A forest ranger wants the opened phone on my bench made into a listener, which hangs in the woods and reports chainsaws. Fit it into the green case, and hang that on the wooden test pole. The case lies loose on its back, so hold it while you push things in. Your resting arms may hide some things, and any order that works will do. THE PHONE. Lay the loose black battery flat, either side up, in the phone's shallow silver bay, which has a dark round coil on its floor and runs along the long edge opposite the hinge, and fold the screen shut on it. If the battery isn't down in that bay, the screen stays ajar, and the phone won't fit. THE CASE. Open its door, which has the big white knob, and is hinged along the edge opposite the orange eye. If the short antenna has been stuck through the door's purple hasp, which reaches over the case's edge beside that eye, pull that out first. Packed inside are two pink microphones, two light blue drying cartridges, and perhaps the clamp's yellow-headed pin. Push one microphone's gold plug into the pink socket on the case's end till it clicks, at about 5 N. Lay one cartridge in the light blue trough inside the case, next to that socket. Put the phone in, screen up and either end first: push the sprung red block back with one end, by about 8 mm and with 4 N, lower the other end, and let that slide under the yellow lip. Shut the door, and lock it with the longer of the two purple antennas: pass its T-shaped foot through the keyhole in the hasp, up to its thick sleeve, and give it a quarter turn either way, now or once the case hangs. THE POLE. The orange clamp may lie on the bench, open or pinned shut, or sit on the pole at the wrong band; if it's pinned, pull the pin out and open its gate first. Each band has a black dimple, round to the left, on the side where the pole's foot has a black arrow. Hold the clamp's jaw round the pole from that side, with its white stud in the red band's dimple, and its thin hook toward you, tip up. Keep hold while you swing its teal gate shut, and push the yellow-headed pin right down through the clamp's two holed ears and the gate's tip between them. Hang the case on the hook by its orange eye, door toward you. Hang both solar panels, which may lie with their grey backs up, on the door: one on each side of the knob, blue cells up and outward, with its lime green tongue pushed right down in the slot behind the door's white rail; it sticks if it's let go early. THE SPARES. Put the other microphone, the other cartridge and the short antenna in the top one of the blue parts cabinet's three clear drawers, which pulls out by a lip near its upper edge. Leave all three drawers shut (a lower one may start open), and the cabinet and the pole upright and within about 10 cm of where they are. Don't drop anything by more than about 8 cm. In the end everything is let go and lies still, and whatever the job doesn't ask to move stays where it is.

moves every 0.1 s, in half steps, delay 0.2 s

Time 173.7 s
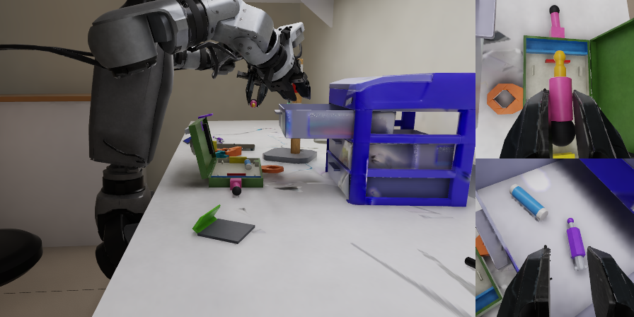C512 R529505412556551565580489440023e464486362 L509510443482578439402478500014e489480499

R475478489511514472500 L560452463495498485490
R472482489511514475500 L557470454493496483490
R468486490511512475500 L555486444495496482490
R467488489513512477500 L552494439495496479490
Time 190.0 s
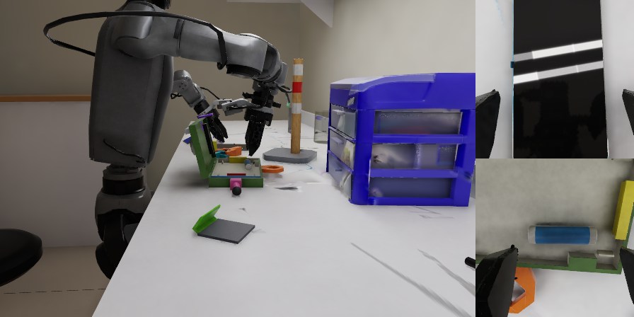C512 R506540455475597499494499600067e504485412 L489544528560580496493501400079e423502515

R497524495 L508520500
R498518496 L506516500
R497520495 L506516500
R498522493 L506516500
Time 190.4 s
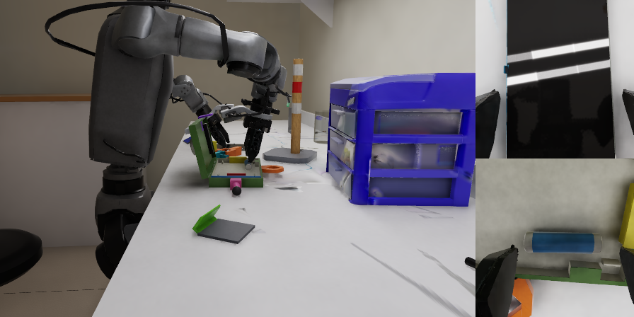C512 R506544455475597499494499600067e504485413 L490548528559580496493501400079e424504515

R498522493 L507514498
R500516494e499496507 L504510498
R501510496e500494506 L501506499
R498506496
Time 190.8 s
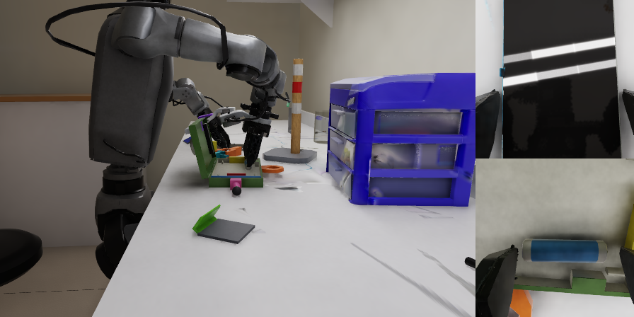C512 R505546454475597499494499600067e504486413 L491550528559580496493501400079e425504514

R498506496
R500504497499502501460 L499504499497498500460
R500504497499502501460 L499504499497498500460
R500504497499500501460 L499504499499498501460
